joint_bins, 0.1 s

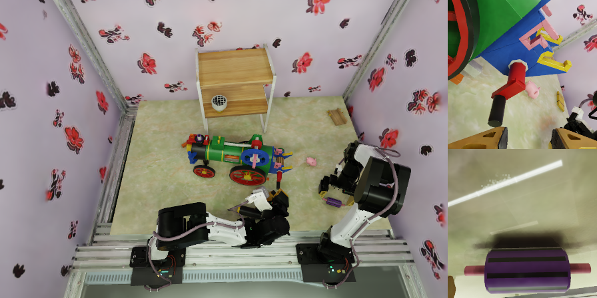R joints -22 104 63 -72 1 -1, 196 -386 35, -37 14 -92, -35 -94 0, 92. L joints -86 112 57 33 -59 -70, 189 -136 135, 90 -39 -20, -10 -64 76, 30. Camera -129 44 961, 53 1 -85, -1 -100 -2

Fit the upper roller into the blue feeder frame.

128 128 126 130 128 128 255 128 128 128 128 128 128 83
